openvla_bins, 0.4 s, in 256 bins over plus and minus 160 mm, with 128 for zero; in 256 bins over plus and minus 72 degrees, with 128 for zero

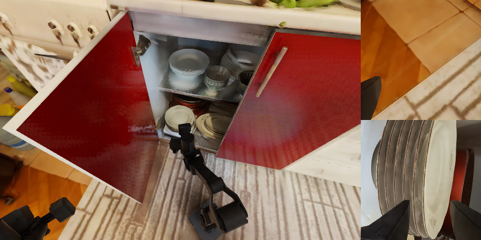R 15 61 826, -16 -54 82, -6 -83 -56, 29. L -445 300 488, -45 -12 88, 80 -49 35, 86. Camera 856, 0 -58 -81

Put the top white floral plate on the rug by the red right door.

125 119 134 128 128 128 88 128 128 128 128 128 128 255
